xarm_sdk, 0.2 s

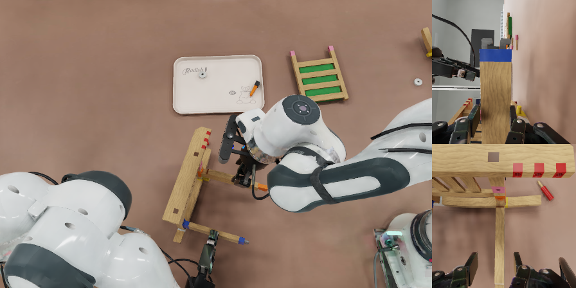R 171 -37 141, -6 29 -95, 96 -24 -13, 48. L 5 36 85, 96 -27 -9, -9 -1 -100, 38. Camera -82 7 1034, 35 2 -94, -1 -100 -2
right.set_servo_cartesian([170.9, -36.7, 140.5, -172.1, -15.4, 74.1])
right.set_gripper_position(477)
left.set_servo_cartesian([4.8, 35.5, 85.2, -94.9, -1.9, -105.5])
left.set_gripper_position(377)

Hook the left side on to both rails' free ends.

right.set_servo_cartesian([170.9, -36.7, 140.5, -172.0, -15.5, 74.0])
right.set_gripper_position(482)
left.set_servo_cartesian([5.8, 39.5, 88.4, -95.2, -4.6, -105.4])
left.set_gripper_position(1)
